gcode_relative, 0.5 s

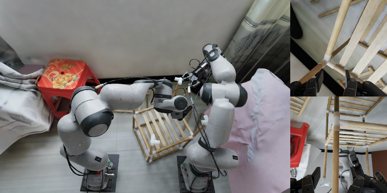R 526 -267 433, -58 74 -35, -79 -61 3, 60. L 382 -179 388, 47 -7 -88, -63 67 -39, 46. Camera -170 26 1345, 54 0 -84, 2 -100 2

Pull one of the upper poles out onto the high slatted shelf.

T1 G91 G1 X0.0 Y0.0 Z0.0 A0.0 B0.0 C0.0 S59.8
T2 G91 G1 X-13.8 Y-32.3 Z-27.4 A1.7 B0.7 C-10.3 S46.2
